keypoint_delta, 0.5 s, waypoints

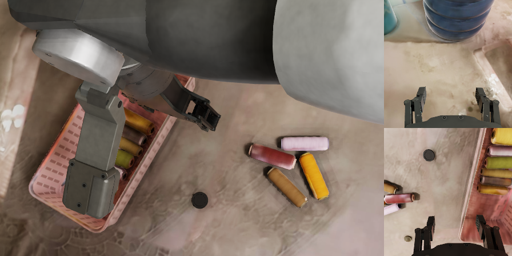R -138 604 163, 0 100 0, -93 0 37, 61. L -587 452 197, 45 60 67, 84 -1 -55, 72. Camera 692, -19 95 23, 98 20 0

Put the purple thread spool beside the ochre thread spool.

R637535478511500519492501483 L500500500504500498496500502
